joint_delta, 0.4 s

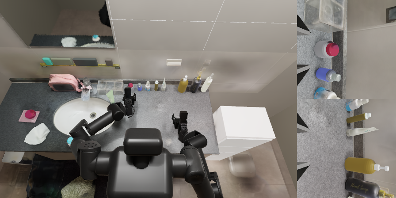R joints 25 -26 -6 -147 -45 54 -30, 382 -241 139, 84 3 -54, 3 -100 0, 51. L joints -37 36 -56 -102 74 20 61, 562 128 109, 84 6 -54, 6 -100 0, 51. Camera -96 -19 1235, 48 0 -87, 3 -100 2

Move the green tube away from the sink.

R500500500500500500500499 L617499607459453501526499
